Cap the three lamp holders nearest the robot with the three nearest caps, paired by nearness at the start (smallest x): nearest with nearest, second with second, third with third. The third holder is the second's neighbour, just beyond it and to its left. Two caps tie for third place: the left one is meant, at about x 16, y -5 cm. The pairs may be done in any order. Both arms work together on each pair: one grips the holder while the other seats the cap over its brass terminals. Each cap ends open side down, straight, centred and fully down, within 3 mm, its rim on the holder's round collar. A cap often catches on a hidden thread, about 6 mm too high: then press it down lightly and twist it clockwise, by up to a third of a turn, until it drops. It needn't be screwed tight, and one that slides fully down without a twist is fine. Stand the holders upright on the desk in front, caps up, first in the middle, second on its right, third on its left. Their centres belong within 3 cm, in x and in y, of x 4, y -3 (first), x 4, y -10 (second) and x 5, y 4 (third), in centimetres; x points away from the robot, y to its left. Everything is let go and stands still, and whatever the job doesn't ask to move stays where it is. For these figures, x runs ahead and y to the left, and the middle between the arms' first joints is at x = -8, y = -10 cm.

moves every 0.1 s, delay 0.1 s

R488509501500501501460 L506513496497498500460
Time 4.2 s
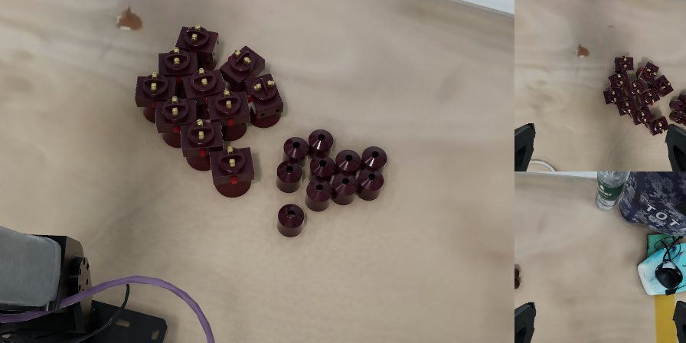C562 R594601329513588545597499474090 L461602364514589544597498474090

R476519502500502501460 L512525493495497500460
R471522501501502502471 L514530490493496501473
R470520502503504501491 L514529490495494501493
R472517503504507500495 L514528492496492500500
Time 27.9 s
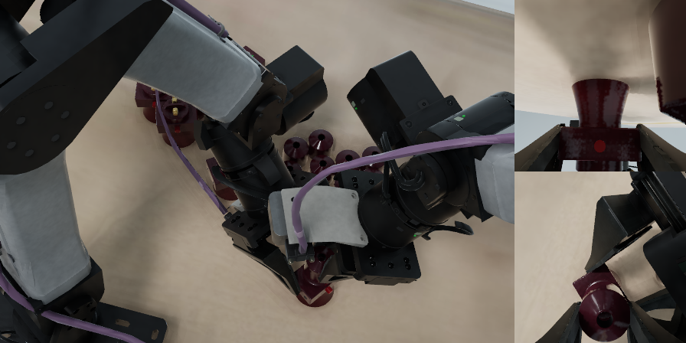C562 R518659308454589494489501599028 L517670308546569445576500564047

R500513501 L491512499502501506490
R500513501 L491512499502500506490
R500513501 L491512499502500506490
R500513501 L491512499502501506490
R500513501 L491512499502501506490
R500513501 L491512499502501506490
R500513501 L491512499502501506490
R500513501 L491512499502501506490
R500513500 L491512499502501506490
R500513500500508498490 L491511499502501506490
R500513500500516498490 L491512499502501506490
R500513500500522498490 L491512499502501506490
R500513501499526497490 L491512499502501506490
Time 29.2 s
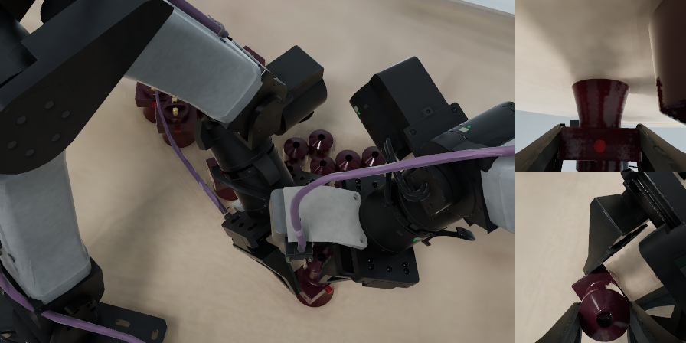C562 R517659308453588500499500600028 L517670308546569444576500565047

R500513501498528497490 L491512499502501506490
R501513501498529498490 L491511499502501506490
R501513501498530498490 L491511499502501506490
R501513501498531498490 L491512499502501506490
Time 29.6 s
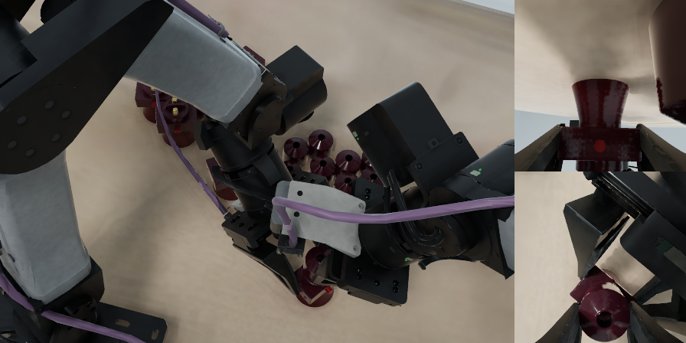C562 R517659307455588510521500598028 L517670308546569444576500564047

R501512502498531498490 L491512499502501506490
R501511502498531499490 L491511499502501506490
R501510502498531499490 L491511499502501506490
R501510502498532499490 L491512499502500506490
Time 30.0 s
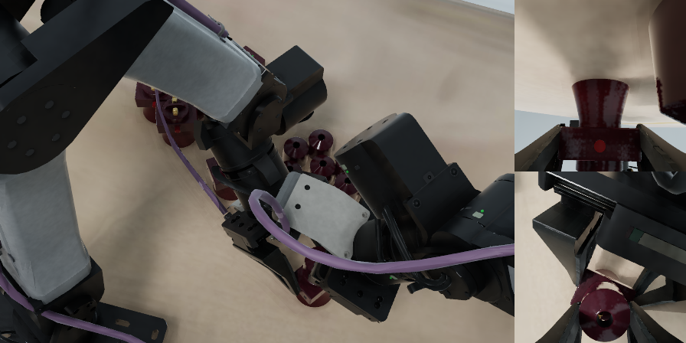C562 R517659307460589524550499587028 L517670308546569444576500564047

R501510502498532499490 L491511499502500506490
R502510502499532500490 L491511499502501506490
R502510502499532500490 L491511499502501506490
R502511502499532501490 L491512499502501506490
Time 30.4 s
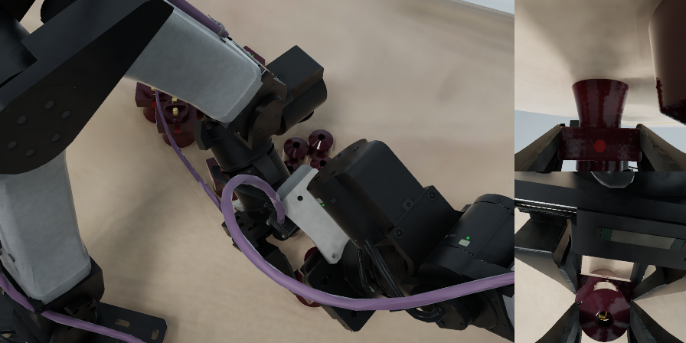C562 R517659307469589533572499569028 L517670308546569444576500564047

R502511502499532500490 L491512499502500506490
R502510502499532500490 L491511499502501506490
R502510502498532500490 L491511499502501506490
R502509502499532500490 L491512499502501506490
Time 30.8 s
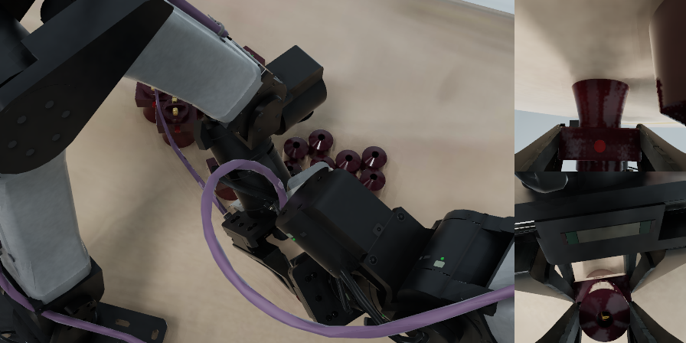C562 R517660308478589540587499549028 L517670308547569444576501565047

R502508502499531500490 L491512499502501506490
R502508501500531500490 L491512499502501506490
R502507501500531501490 L491511499502501506490
R502507501500531501490 L491511499502501506490
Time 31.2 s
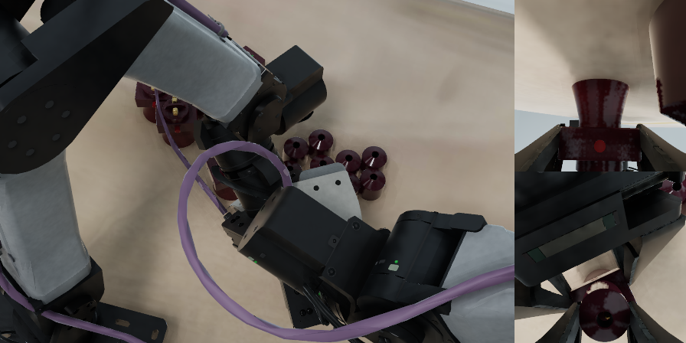C562 R517660308493589544598499518028 L517670308547569444576501565047

R502506501500531501490 L491511499502501506490
R502507501500530500490 L491512499502501506490
R503507500500530500490 L491512499502501506490
R503507500500531500490 L491511499502501506490
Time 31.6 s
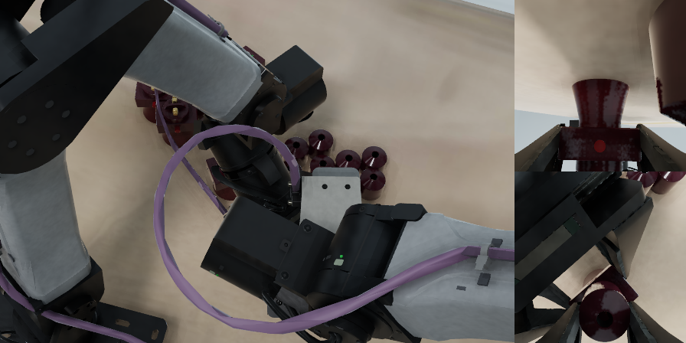C562 R517661308506590544600498490028 L517670308547569444576501565047

R503507500500523500490 L491512499502501506490
R503507500501515500490 L491512499502501506490
R503507500501508500490 L491512499502501506490
R502507500500505499490 L491512499502501506490
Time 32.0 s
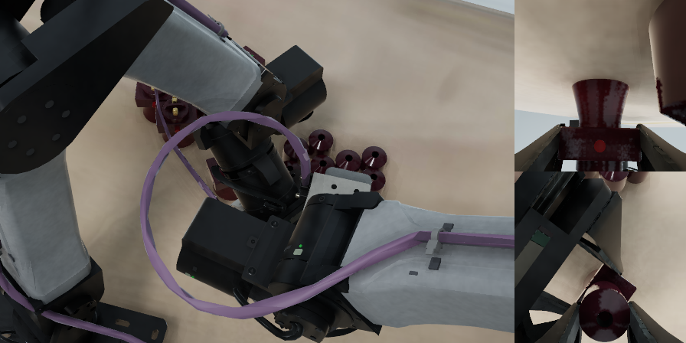C562 R517661308512590543597500474028 L517670308547569444576501565047

R502507500500503499490 L491511499502501506490
R502507500 L491511499502501506490
R502507500 L491512499502501506490
R502507500 L491512499502501506490
